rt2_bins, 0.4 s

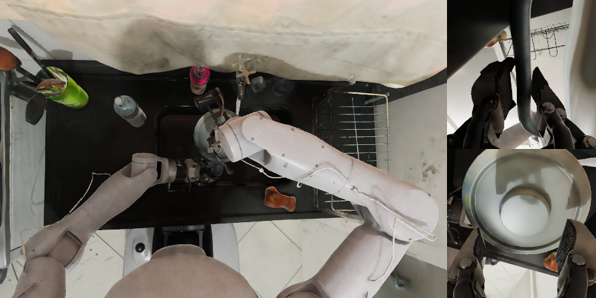R 412 -111 338, 15 7 -99, 42 -91 0, 81. L 306 -113 161, -2 -97 -25, 97 -8 24, 16. Camera 306 -8 1079, 8 -14 -99, -1 -99 14

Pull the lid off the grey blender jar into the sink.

0 134 127 124 128 128 128 85 128 127 126 129 134 129 255
